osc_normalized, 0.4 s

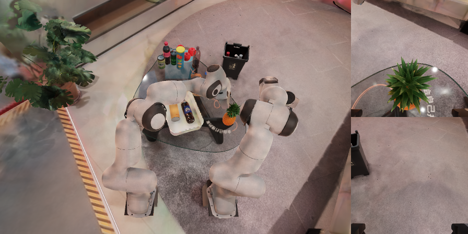R 561 -666 212, 53 -35 -77, -53 -85 1, 77. L 500 -298 286, -10 -49 -86, -98 19 0, 78. Camera -172 32 1251, 49 0 -87, 1 -100 0

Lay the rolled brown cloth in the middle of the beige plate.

[0.000, 0.000, 0.000, 0.000, 0.000, 0.000, -0.99, -0.001, 0.001, 0.002, 0.001, -0.001, 0.004, -0.99]
